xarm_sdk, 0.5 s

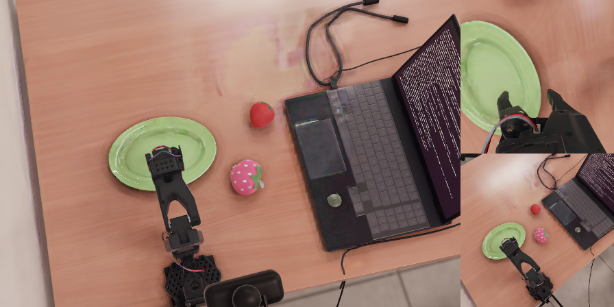R 176 -1 60, 1 1 -100, -96 27 -1, 50. Camera -308 6 1423, 35 -10 -93, -27 -96 0
arm.set_servo_cartesian([175.9, -0.5, 59.5, -179.4, 0.5, -105.6])
arm.set_gripper_position(367)

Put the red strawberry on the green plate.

arm.set_servo_cartesian([199.8, -30.3, 72.3, -174.0, 3.5, -124.7])
arm.set_gripper_position(432)
